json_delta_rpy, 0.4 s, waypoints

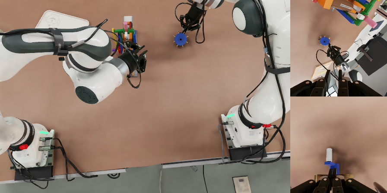R 525 -307 58, -22 36 -91, -41 -88 -25, 4. L 252 -51 343, 70 -51 -50, 71 41 57, 19. Camera -210 -24 1088, 33 -2 -94, -9 -100 -1

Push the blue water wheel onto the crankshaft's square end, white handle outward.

{"right": {"position": {"x": -18.8, "y": 15.7, "z": 89.2}, "rotation": {"roll": 8.8, "pitch": 2.7, "yaw": -5.2}, "grip": 0.00}, "left": {"position": {"x": 55.4, "y": -39.7, "z": -38.9}, "rotation": {"roll": 0.0, "pitch": -0.1, "yaw": 0.0}}}
